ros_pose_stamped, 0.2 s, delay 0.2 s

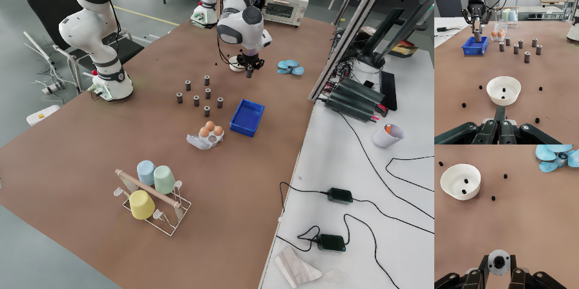R 610 -172 172, -1 49 -87, 99 9 4, 30. L 436 278 193, 7 -89 -45, -100 -7 -2, 0. Camera 832 -1083 769, -21 54 -82, 89 45 6
right_pose: {position: {x: 0.6102, y: -0.1720, z: 0.1719}, orientation: {x: -0.648, y: -0.718, z: -0.184, w: 0.175}}
right_gripper: {position: 0.0304}
left_pose: {position: {x: 0.4357, y: 0.2777, z: 0.1929}, orientation: {x: 0.619, y: -0.583, z: 0.390, w: 0.353}}
left_gripper: {position: 0.0002}

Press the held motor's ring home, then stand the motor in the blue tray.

right_pose: {position: {x: 0.6530, y: -0.2738, z: 0.1483}, orientation: {x: -0.652, y: -0.713, z: -0.176, w: 0.190}}
right_gripper: {position: 0.0001}
left_pose: {position: {x: 0.4204, y: 0.3084, z: 0.1997}, orientation: {x: 0.639, y: -0.585, z: 0.370, w: 0.336}}
left_gripper: {position: 0.0004}
